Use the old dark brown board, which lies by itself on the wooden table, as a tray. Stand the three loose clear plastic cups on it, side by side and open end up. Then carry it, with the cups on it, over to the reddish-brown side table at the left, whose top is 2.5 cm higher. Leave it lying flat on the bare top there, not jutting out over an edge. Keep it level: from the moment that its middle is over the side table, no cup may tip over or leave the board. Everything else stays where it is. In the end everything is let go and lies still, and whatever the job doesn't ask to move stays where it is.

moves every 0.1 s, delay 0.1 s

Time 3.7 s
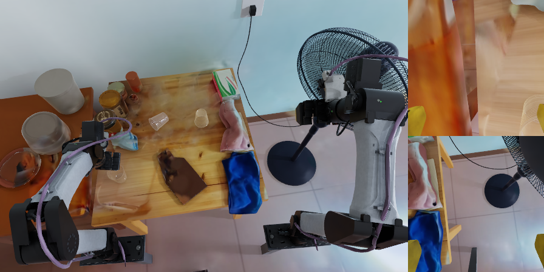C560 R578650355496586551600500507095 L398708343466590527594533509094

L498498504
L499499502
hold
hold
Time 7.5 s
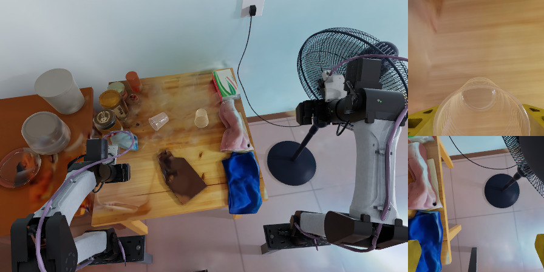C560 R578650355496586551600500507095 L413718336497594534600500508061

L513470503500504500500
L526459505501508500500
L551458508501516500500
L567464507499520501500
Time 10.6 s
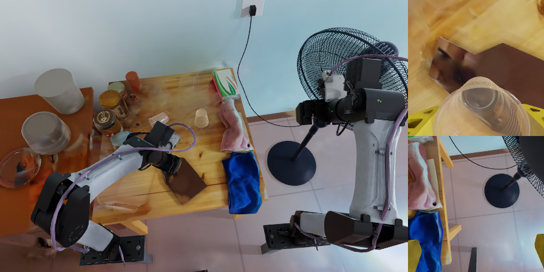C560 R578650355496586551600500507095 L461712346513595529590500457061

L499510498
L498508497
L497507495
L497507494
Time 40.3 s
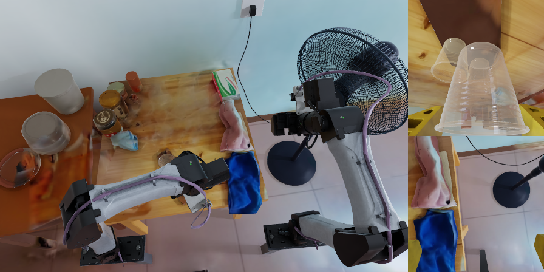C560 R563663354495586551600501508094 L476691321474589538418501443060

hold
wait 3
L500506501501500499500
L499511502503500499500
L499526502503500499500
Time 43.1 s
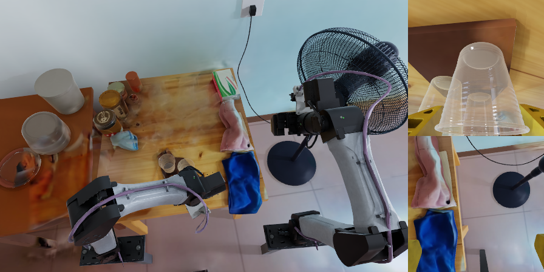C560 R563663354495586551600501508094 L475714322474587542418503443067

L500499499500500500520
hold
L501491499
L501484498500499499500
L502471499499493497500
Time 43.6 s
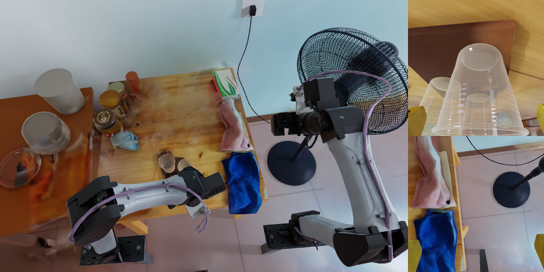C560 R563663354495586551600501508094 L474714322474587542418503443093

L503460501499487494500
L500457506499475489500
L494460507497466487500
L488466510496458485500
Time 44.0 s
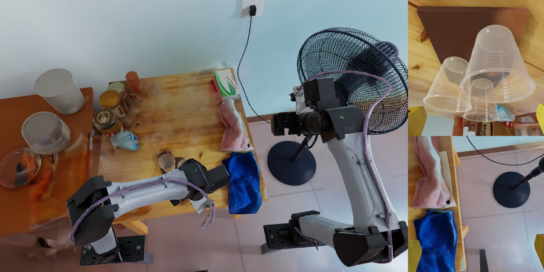C560 R563663354495586551600501508094 L478706323475588541424508436093

L487470511496454485500
L488477510495452486500
L488483509494451487500
L488488509494450487500
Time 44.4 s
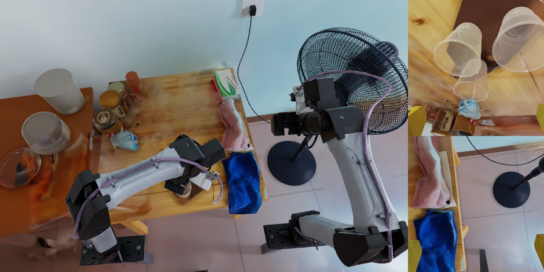C560 R563663354495586551600501508094 L475694331475593528466519408093

L489490509494449487500
L490493510495449487500
L491495511495448488500
L491498512495448489500
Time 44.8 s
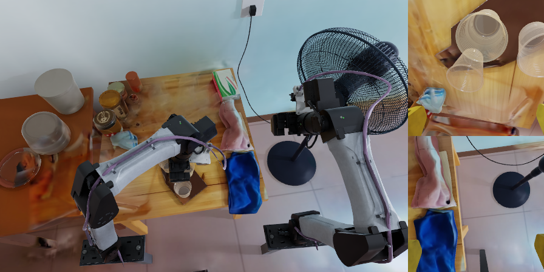C560 R563663354495586551600501508094 L471692337477596514518518403093

L492500513495448489500
L491503513495448490500
L491504514495448490500
L492506515495448491500
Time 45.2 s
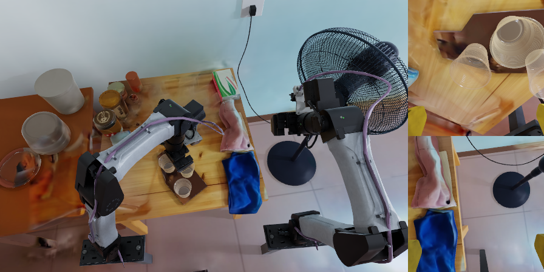C560 R563663354495586551600501508094 L467693343482598502565513425093

L492507516495448491500
L492509516495447492500
L491510517494447492500
L491512519494447493500
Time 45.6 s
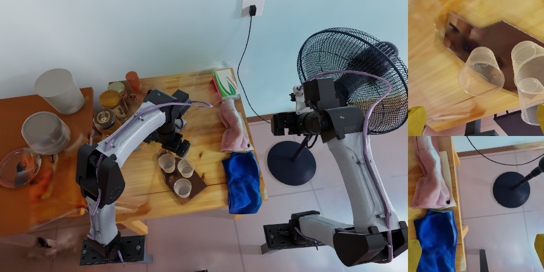C560 R563663354495586551600501508094 L462696348491599491594506468093

L492513521494447493500
L492515522494448493500
L492515523494449493500
L494513520495456494500
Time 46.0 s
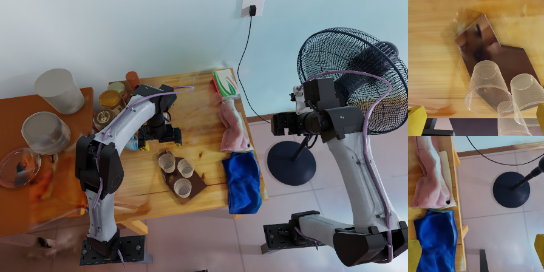C560 R563663354495586551600501508094 L456702354502599483598502520093

L495511517495463495500
L498508514496471495500
L499508511496475496500
L500504508497483496500
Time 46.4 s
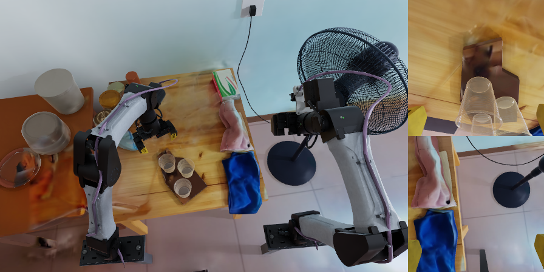C560 R563663354495586551600501508094 L453706359511598481585501553093

L502502505498490497500
L502501503499495497500
L502500502499497498500
L502500502
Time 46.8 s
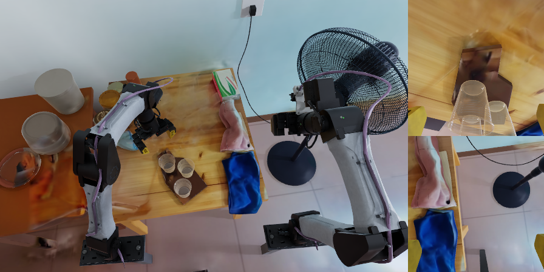C560 R563663354495586551600501508094 L452706360514597482579500562093

hold
hold
hold
hold
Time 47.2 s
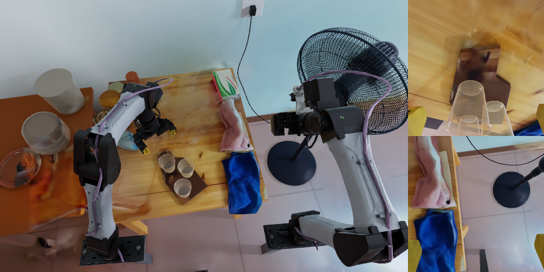C560 R563663354495586551600501508094 L453707360515597481578500563093

hold
hold
hold
L499500498
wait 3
L501508498
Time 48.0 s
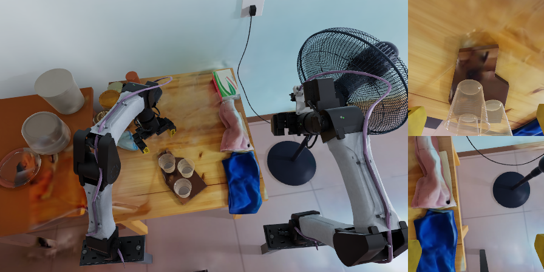C560 R563663354495586551600501508094 L453706361516597481577499563093

L502515498
L503530497
L504542498
L505545501
L505543505503500499500
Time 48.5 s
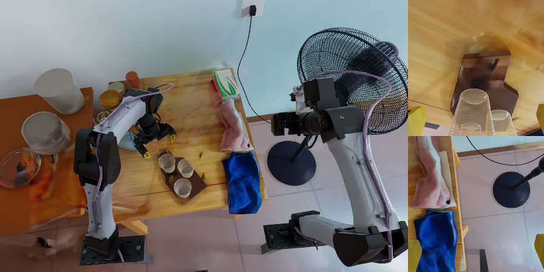C560 R563663354495586551600501508094 L452715358515596478577502564093

L505535508504500499500
L505529508505500499500
L505521506504500499500
L504516504503500499500
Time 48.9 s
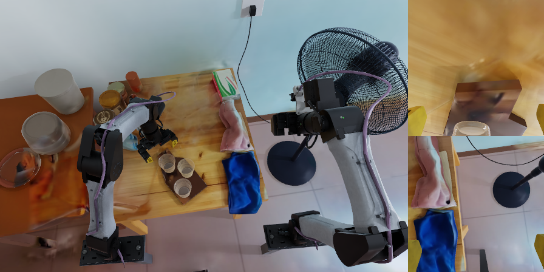C560 R563663354495586551600501508094 L453725359515597479577502564093

L503511503
L502508501
L502506499
L502506498
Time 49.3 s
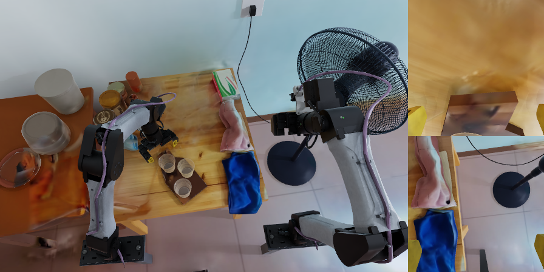C560 R563663354495586551600501508094 L453727360516597481577500564093

L502505498
L502505498
L502504499
L502502500
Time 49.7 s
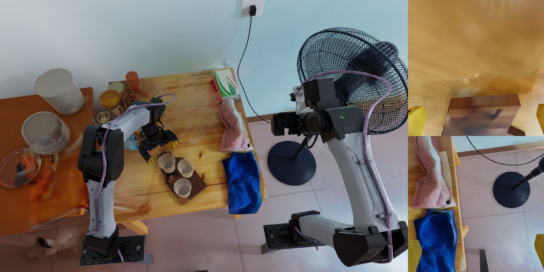C560 R563663354495586551600501508094 L453728360516597481577500564093

L502501500
L501501499
L501501499
hold
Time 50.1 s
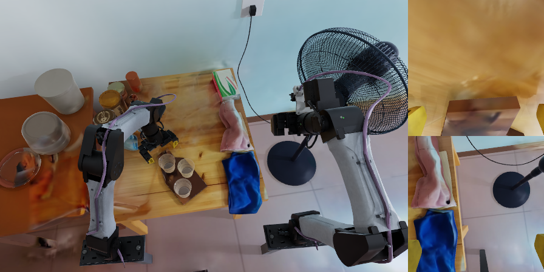C560 R563663354495586551600501508094 L453728360516597481577500564093

hold
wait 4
L500499500500500500460
L500499500500500500460
L500500500500500500470
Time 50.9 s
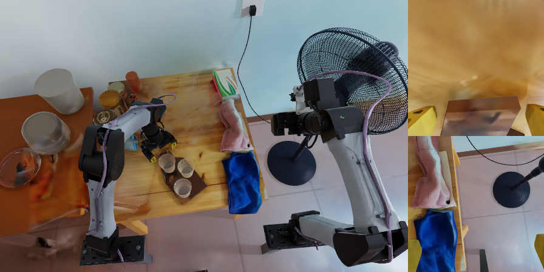C560 R563663354495586551600501508094 L453728360516597481577500564070

L500500500500500500481
L500500500500500500481
L500499500500500500481
L500496499
L499492499
L495483497500498500490
L490475495500496500490
L476469489500492500490
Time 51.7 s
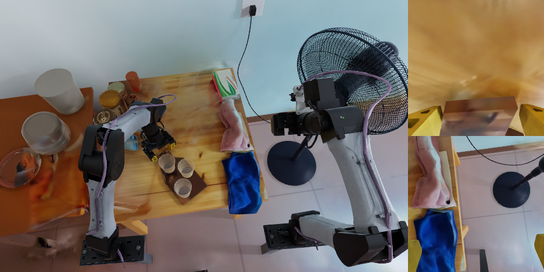C560 R563663354495586551600501508094 L453728360516597481577500564065

L465462484501488500490
L448459478501482500490
L440460475501479500490
L438465472501478500490
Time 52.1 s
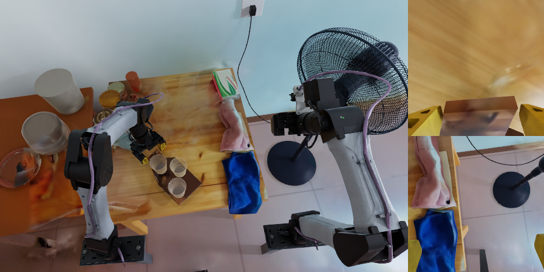C560 R563663354495586551600501508094 L442721355518597483568500573065

L438469471501478500490
L439474470501478500490
L438476470501478500490
L438479469501478500490
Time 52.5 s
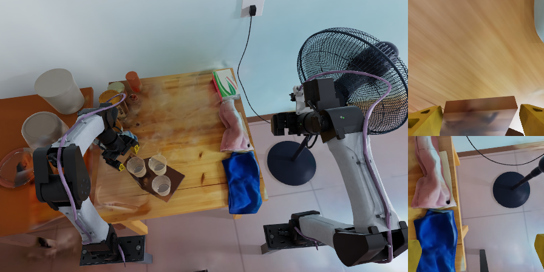C560 R563663354495586551600501508094 L422714346522597489547500589065

L439481468501479500490
L439484467500480500490
L439486466500481500490
L440489466500481500490
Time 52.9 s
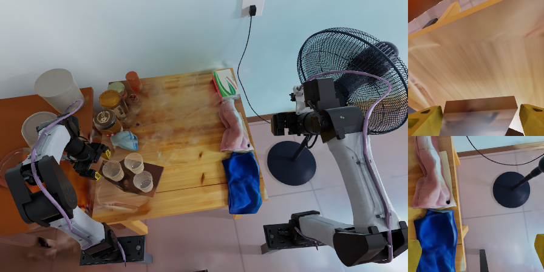C560 R563663354495586551600501508094 L400710337524597495520500598065

L441490465500482501490
L442491465500482501490
L441492467501482501490
L439493469501482501490
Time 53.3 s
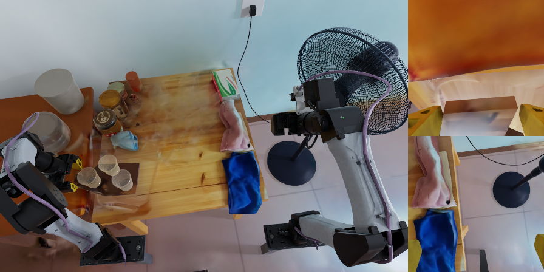C560 R563663354495586551600501508094 L380710326525597502494500600065

L438496471500482501490
L439499471500482500490
L440500470500481500490
L440500470500481500490
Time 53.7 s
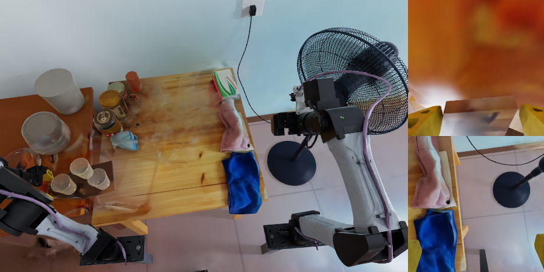C560 R563663354495586551600501508094 L359711317523597508470499595065

L441501471500481500490
L446501473500482500490
L451501475499482499490
L465499480499486499490
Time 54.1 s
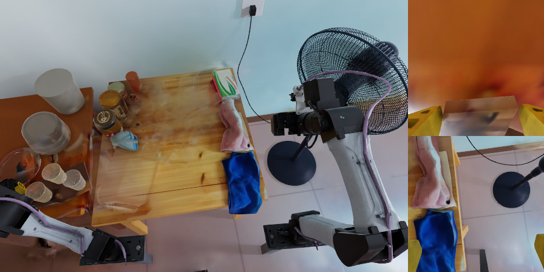C560 R563663354495586551600501508094 L338714307520597513450498587065

L475497484500489498490
L483496487500491498490
L484496488500491498490
L490495491500493498490
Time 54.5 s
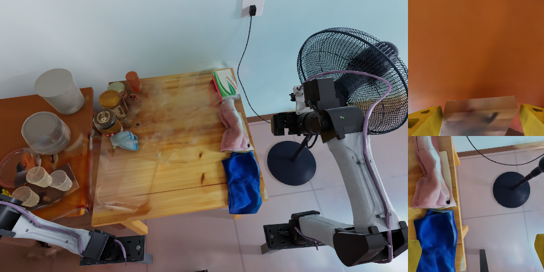C560 R563663354495586551600501508094 L328716303518597515441499580065

L496494494500496498490
L502493496
L502493497
L501493497
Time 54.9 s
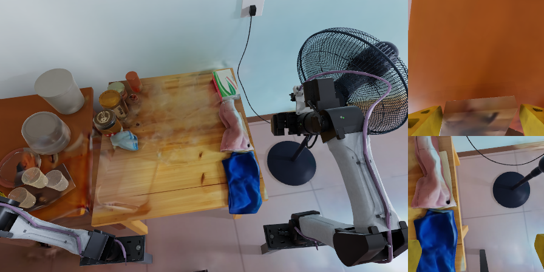C560 R563663354495586551600501508094 L326716302518597515438500578065

L501493497
L501494498
L501496498
L501497499
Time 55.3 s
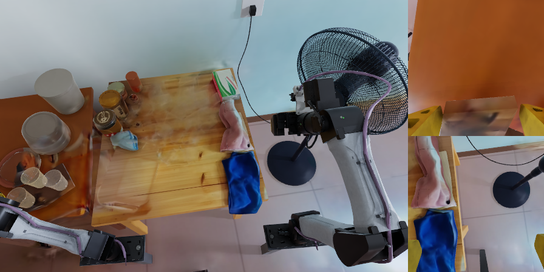C560 R563663354495586551600501508094 L327715301519597515437500578065

L500498500
L499498501
L499498501
L499498501
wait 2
L499501501
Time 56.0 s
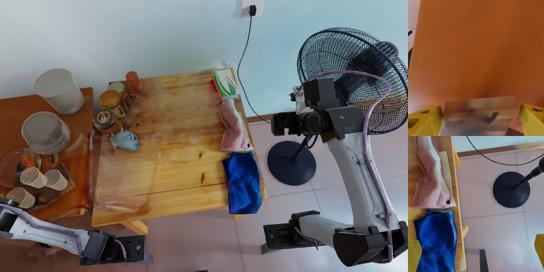C560 R563663354495586551600501508094 L327715301520597515437500578065

L499504501
L499511502501501501490
L499517502
L499521502
L499523501
L499520501
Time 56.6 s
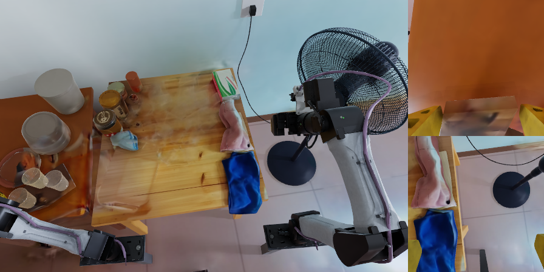C560 R563663354495586551600501508094 L327717301519597516437499578065

L499519501
L501516501
L501514501
L502513500
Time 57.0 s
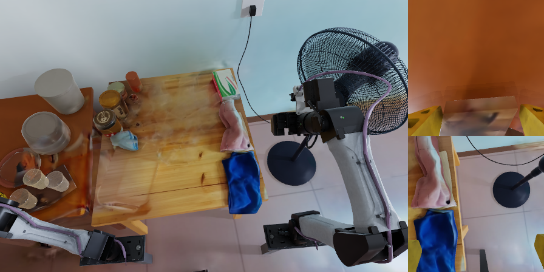C560 R563663354495586551600501508094 L326719301518597517437498578065

L502512500
L503512500
L503512500
L503511500
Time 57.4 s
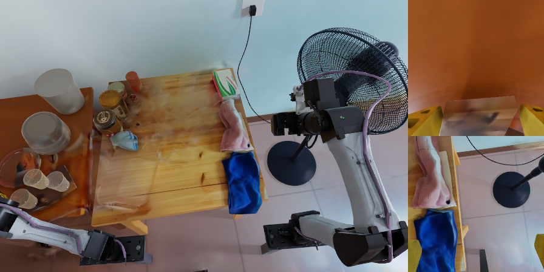C560 R563663354495586551600501508094 L326720301518597517437498578065

L501507501
L500502501
hold
hold
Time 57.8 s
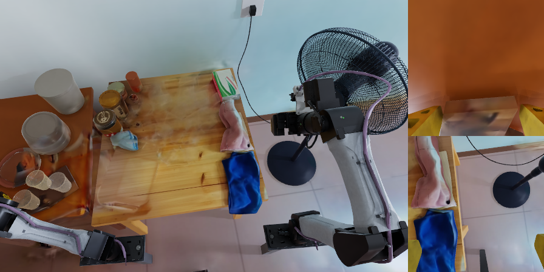C560 R563663354495586551600501508094 L327722301519597516437499578065

L499500500499501501530
L499499500499501501530
L499499499499501501523
L499499498
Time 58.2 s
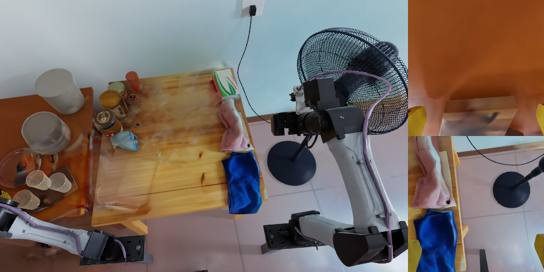C560 R563663354495586551600501508094 L327722301519597517437499578093

L498494497
L497489496
L493474494
L490460493499499501500
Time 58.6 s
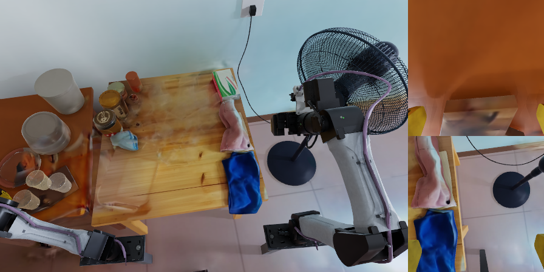C560 R563663354495586551600501508094 L327721301519597517438499578094

L493449493499492500500
L502446493499485498500
L513453496499479496500
L517454501499476496500
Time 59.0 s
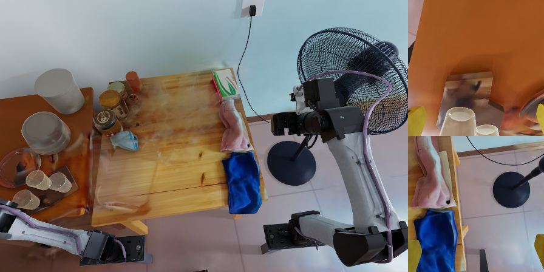C560 R563663354495586551600501508094 L322709301516597518433497574094

L514459503500478499500
L510466503501482500500
L506476502501488501500
L504483501500492500500
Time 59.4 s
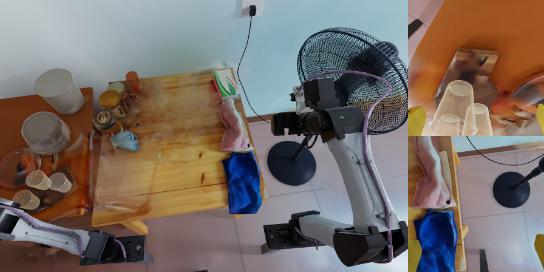C560 R563663354495586551600501508094 L325701301515597520421499561094

L504487501500495500500
L503487500500497501500
L502487500
L502487500
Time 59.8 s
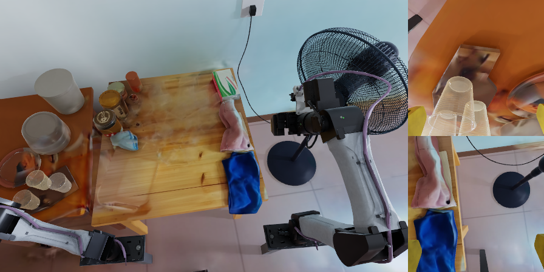C560 R563663354495586551600501508094 L326700301515597520418501558094

L501487500
L500489500
L499493500
hold
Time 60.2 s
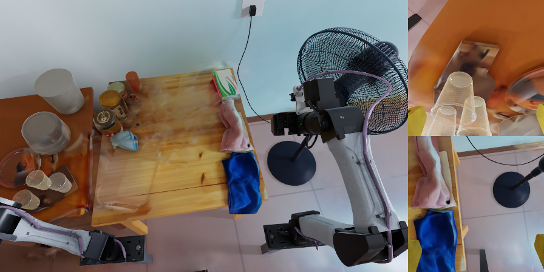C560 R563663354495586551600501508094 L326697301513597521417499556094

hold
L500502501
L500502501
hold
L500502500
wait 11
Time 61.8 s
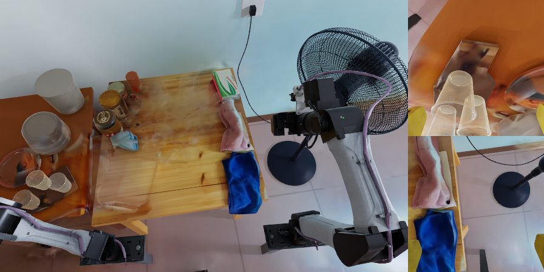C560 R563663354495586551600501508094 L326697301513597521417499556094

hold
hold
hold
hold
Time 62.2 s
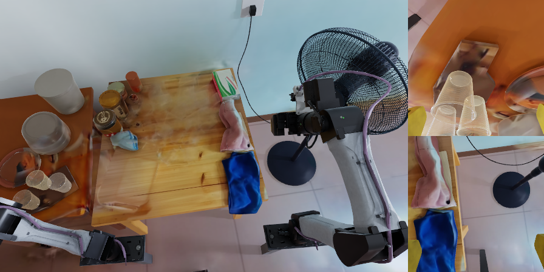C560 R563663354495586551600501508094 L326697301513597521417499556094

done
